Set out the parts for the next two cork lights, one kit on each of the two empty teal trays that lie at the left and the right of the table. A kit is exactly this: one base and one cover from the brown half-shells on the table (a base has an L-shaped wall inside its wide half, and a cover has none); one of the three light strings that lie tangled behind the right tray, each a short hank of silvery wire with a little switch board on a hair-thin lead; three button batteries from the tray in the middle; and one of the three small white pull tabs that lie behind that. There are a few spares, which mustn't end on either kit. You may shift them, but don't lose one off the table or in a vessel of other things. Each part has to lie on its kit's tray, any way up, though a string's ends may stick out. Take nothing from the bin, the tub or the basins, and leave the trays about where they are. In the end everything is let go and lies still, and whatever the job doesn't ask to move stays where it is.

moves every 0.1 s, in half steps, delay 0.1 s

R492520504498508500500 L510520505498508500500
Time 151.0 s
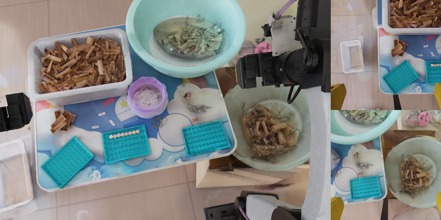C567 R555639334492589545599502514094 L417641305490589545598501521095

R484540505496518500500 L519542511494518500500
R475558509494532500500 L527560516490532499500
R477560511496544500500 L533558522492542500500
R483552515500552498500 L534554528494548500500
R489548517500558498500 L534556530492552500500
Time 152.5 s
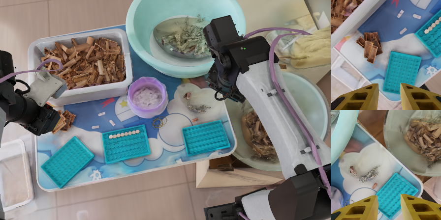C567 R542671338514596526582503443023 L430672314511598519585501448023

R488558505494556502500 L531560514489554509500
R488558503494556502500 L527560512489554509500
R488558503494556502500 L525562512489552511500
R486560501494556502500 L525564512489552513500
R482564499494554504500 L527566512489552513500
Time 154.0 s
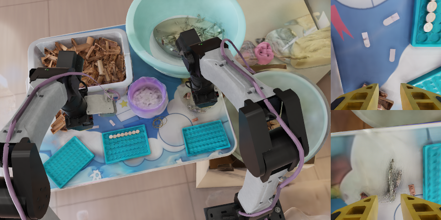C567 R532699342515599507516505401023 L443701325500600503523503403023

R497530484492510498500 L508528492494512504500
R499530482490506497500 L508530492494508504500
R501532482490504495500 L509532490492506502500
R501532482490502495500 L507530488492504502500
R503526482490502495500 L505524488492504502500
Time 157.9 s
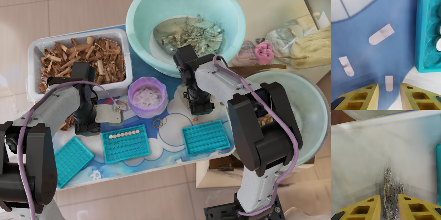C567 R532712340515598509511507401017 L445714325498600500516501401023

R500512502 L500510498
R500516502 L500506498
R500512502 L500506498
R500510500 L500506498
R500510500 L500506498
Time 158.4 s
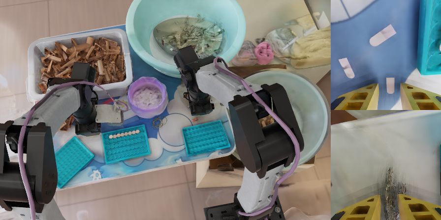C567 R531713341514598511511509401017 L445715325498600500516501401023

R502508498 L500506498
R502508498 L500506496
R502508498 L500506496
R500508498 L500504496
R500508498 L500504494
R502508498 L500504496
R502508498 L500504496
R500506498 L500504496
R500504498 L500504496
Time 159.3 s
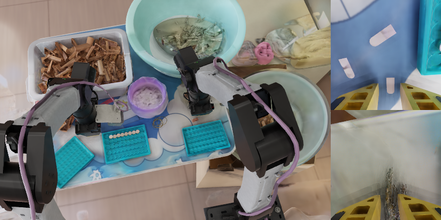C567 R531713341515598511511509401017 L445715325498600500516501401023

L500504496
L500504496
R500502498498500500482 L500504496500500500483
R500502498498500500482 L500504496500500500483
R498502502500500500494 L500504496498500500492
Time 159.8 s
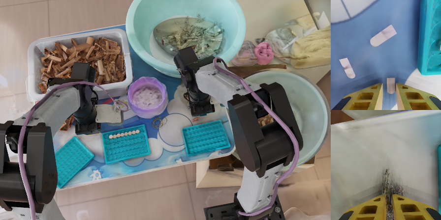C567 R532713340515598509511508401006 L445715325498600501516501401010

R498502506502500500495 L498504496
R498502506502500500495 L498504496
R498502506 L498504496
R495486510504500502495 L500490502502500500500
R493472516506500502495 L500474508504500500500
R495452512506500502495 L500454502502500500500
R498436508 L498434498500500500500
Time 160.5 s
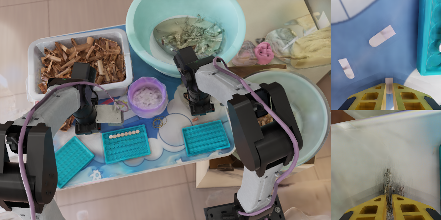C567 R531713341515598510511509401005 L445715325498600501515501401007

R502436496 L500436498
R505438490498500500495 L500440506
R505440488 L500448508506500500500
R505442490 L499450512508500498500
R503444490 L501450516510500499500
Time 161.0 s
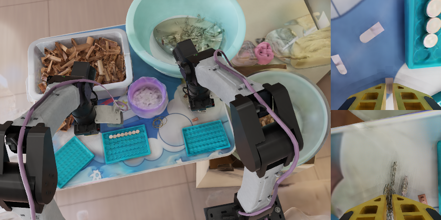C567 R531708342515598509511508401005 L445713322497600496515496401007

R503444490 L501450518512500499500
R502444492 L501456516510500499500
R502450494 L500472508506500500500
R502456494 L500490502
R500460496 L498504496
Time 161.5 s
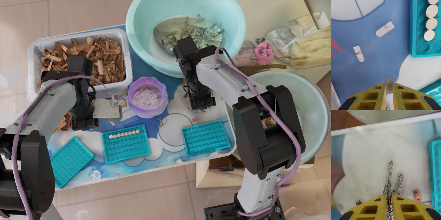C567 R531705341516598508511507401005 L445706325498600501515501401007

R500462496 L498506498
R500462498 L500504500
R500466498 L500504500
R500478498 L500504500
R500494496 L500504500
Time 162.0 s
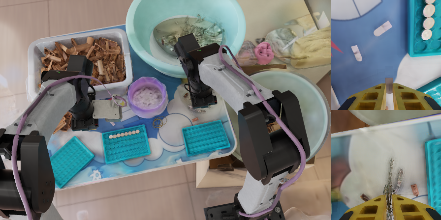C567 R531700341514598511511509401005 L445706324498600500515501401007

R500504496 L500504500
R500506498 L498504500
R500504500 L500504500
R500504500 L500504500
R498504500 L500504500
R498504500 L498504500
R500504500 L498504502
R500504500 L498504500
R500504500 L498504500
R498504500 L498504500
R507508482498500500495 L491504479500490500500
R516514463 L483504455500480500500
R530516438494500500495 L474498432500466500500
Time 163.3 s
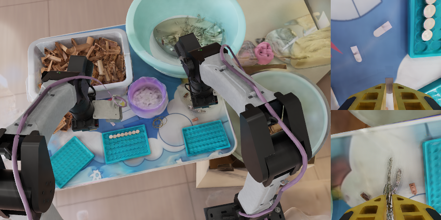C567 R532700340515598510511508401005 L445708323498600499516500401007

R534508426496500500495 L470478428506454500500
R532498432500500502495 L466466438510446501500
R532500436500502502495 L466470438510442501500
R532506440498502502495 L468480436506442500500
R529510444 L470486432504442500500
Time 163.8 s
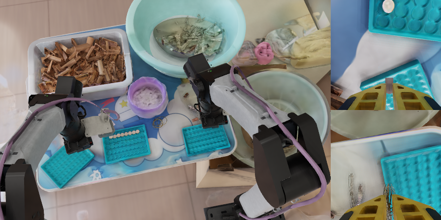C567 R539703325517598506510504401005 L440707307498600498541499409007

R525514449498500504495 L472490436504446500500
R521516457 L475492442506452500500
R512514473500498504495 L482494461504464500500
R507518480 L486500471504470500500
R505520486500498504495 L487506477504474500500
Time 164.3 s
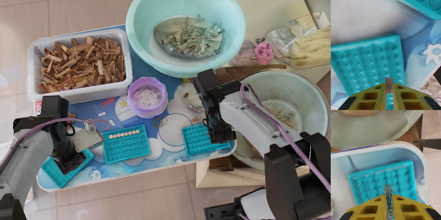C567 R543705316517599503510502400005 L436706295498600497564499423007

R505520486 L487510475504476500500
R503518490 L489510483506482500500
R500516496 L490508495508486500500
R500516496 L492510500508488500500
R500514496 L492508502508490500500
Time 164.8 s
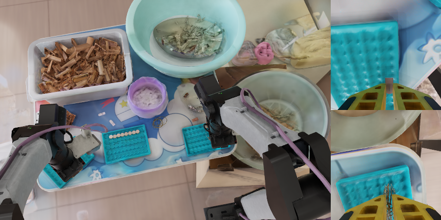C567 R544709314517599503510501401005 L435709291498600496571499429007

R500516496 L494508502506492500500
R500516498 L494510502506494500500
R500514498 L494508502504494500500
R500512496 L496506500504494500500
R500510494 L496502500
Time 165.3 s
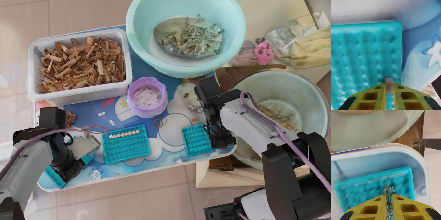C567 R544711314516599504510503401005 L435711291498600498572500431007

R502510492 L496502498
R502508492 L496500498
R502508492496500500514 L496500498502496500512
R502508492496500500513 L496500498502496500512
R500506494498500500510 L496498498502498500508
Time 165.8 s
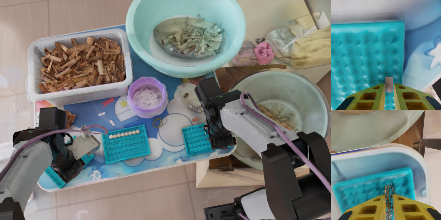C567 R544711314516599504510503401012 L434712291498600498573500432013

R500504496
L500496502
L500496502
hold
hold
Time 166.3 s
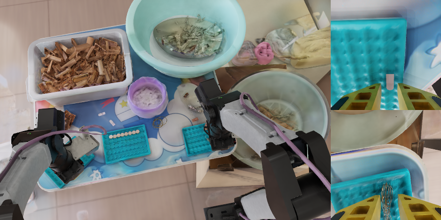C567 R544712313516599503510502401017 L434712291498600499574501432017

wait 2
R498482506 L500488506502500500500
R495464512504500502500 L499476512504500500500
R498448508504488496500 L513468519502510500500
R498438504505476490500 L529464526500520500500
R502438494503466482500 L542470535498530500500
R509442487501458476500 L550478535494538500500
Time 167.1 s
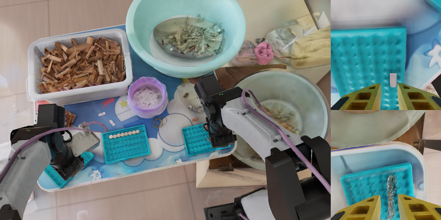C567 R543707315516599505515503401017 L436708294497600502571503430017

R513448489504456474500 L550488535492540502500
R517450491508454474500 L550492537492542502500
R514450497512454475500 L550492539494542502500
R514452499514452475500 L548492541494542502500
R514456497514452475500 L548494539496542502500
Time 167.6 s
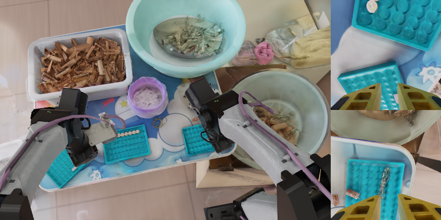C567 R543699313524596514542503409017 L445705303498600502552503414017

R516460495514452473500 L548496539496542502500
R519464491514454473500 L546498535494538502500
R518466493516454473500 L542498535494536502500
R518466493518454475500 L538500530494532502500
R516466493517454477500 L535502524494530502500
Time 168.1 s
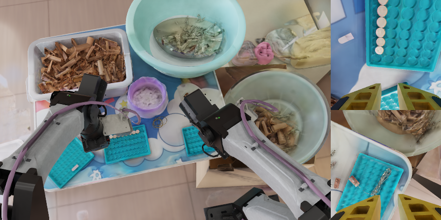C567 R543693312527592529567504426017 L454703311498600502531503405017

R517464491519454479500 L531506520494524502500
R515466491519458479500 L527508516494520502500
R514472493517468483500 L521508511494516502500
R514474497513478485500 L516508507496512502500
R514476499509486487500 L512508503496508502500
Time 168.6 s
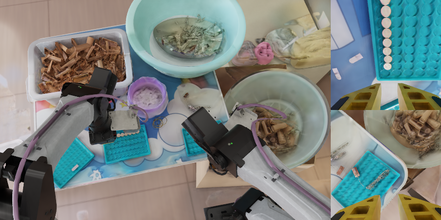C567 R544688310524587544584504445017 L458704315498600502521503402017

R512476497509490488500 L512510503496506502500
R510474495509492490500 L512512505496506502500
R508472494508494494500 L512514505496506502500
R508476498508496494500 L512512507496504502500
R506478504508498496500 L510508507
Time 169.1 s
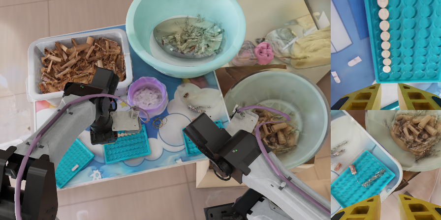C567 R545686308525585546587501451017 L459705315498600501519502402017

R504480508510498497500 L510506507
R501478510510498499500 L510506509
R501478510510498499500 L510506509
R501480510510498499500 L508504504
R499482510510500499500 L504502502
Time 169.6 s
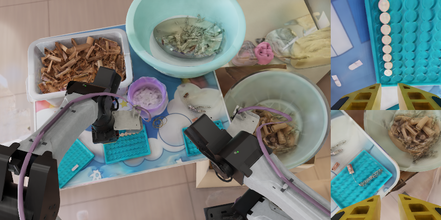C567 R545685307525585546587500451017 L460705316498600501518501402017

R500486508508500500500
R500492504
R500496502
L498502496
L498502496
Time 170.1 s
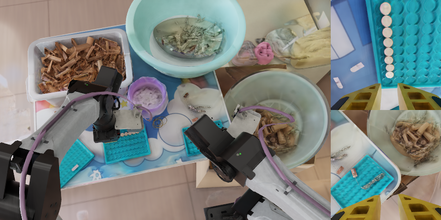C567 R545683308526583550588502452017 L460705317498600501518501402017

hold
L498502496
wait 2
L500514498
L500524498
L500528498
L500532498
L502528502
L502526504
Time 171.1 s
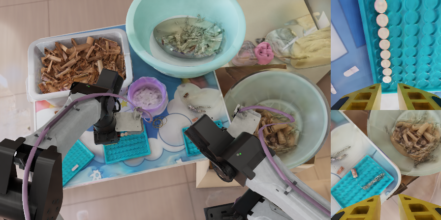C567 R545683308526583550588502452017 L460709316497600499518499402017

L502522504
L502516502
L502510502
L502508502
L500506502
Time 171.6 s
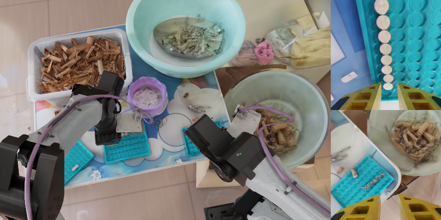C567 R545683308526583550588502452017 L460711316497600499518500402017

L500506500
L500506500
L500508500
L500512500
L500512500
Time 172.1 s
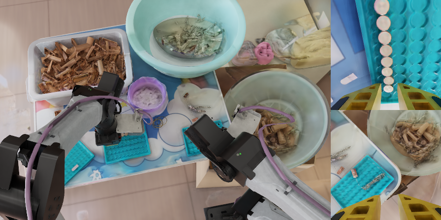C567 R545683308526583550588502452017 L460712316497600500518501402017

L500512500
L500506502
L500504502
hold
hold
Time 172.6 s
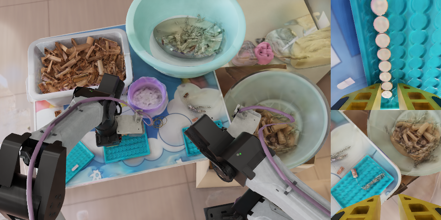C567 R545683308526583550588502452017 L460714316497600500518501402017

hold
hold
L500500500500500500490
L500500500500500500490
L500500500500500500495
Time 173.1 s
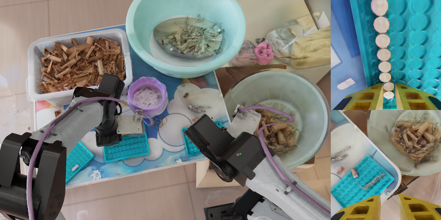C567 R545683308526583550588502452017 L460714316497600500518501402011

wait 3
L502486506502500500500
L503472510504500498500
L502454504502500500500
L500434500500500500500
L500438500
L500448500
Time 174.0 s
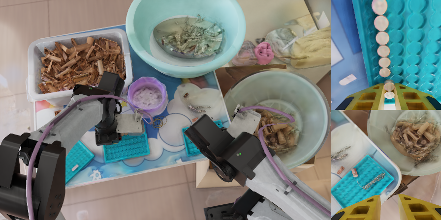C567 R545683308525583550588502452017 L460711316497600499518499402010

L500462500
L502470502
L502470506
L504474508506500498500
L502482506
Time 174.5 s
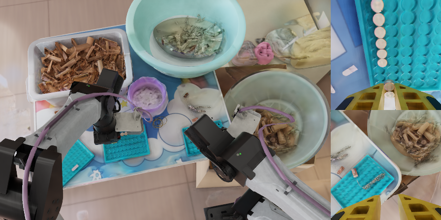C567 R545683308525583550588502452017 L460707316497600499518499402010

L502492504
hold
hold
hold
hold
